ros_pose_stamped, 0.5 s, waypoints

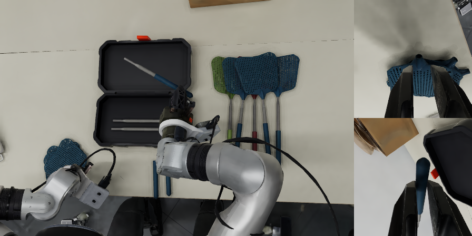R 368 -76 156, 91 0 -41, -36 49 -79, 12. L 194 199 34, 15 25 -96, -82 57 2, 19. Camera 145 -201 864, 22 17 -96, 2 -98 -17
right_pose: {position: {x: 0.3682, y: -0.0758, z: 0.1563}, orientation: {x: -0.424, y: 0.724, z: -0.273, w: 0.471}}
right_gripper: {position: 0.0118}
left_pose: {position: {x: 0.1942, y: 0.1986, z: 0.0343}, orientation: {x: -0.459, y: 0.877, z: 0.076, w: 0.123}}
left_gripper: {position: 0.0187}

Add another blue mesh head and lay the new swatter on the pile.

right_pose: {position: {x: 0.3681, y: -0.0767, z: 0.1566}, orientation: {x: -0.426, y: 0.723, z: -0.274, w: 0.471}}
right_gripper: {position: 0.0000}
left_pose: {position: {x: 0.1966, y: 0.1992, z: 0.0223}, orientation: {x: -0.458, y: 0.877, z: 0.070, w: 0.131}}
left_gripper: {position: 0.0157}
